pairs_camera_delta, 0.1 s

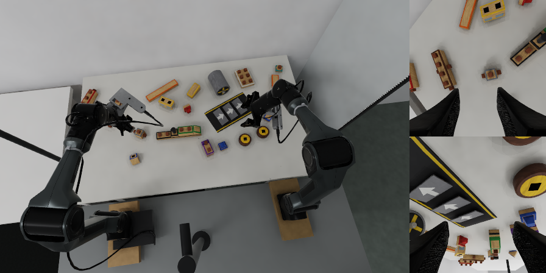R 159 -84 913, -50 28 82, -5 93 -35, 80. L -288 -65 794, 2 -4 100, 80 60 0, 48. Camera 908, -2 -37 -93

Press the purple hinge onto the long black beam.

R: position x=+14 y=-8 z=-4 rotation rx=+0.3 ry=+1.0 rz=+1.3 grip=+1 | L: position x=+26 y=-1 z=+7 rotation rx=-2.4 ry=+1.4 rz=+10.0 grip=-1
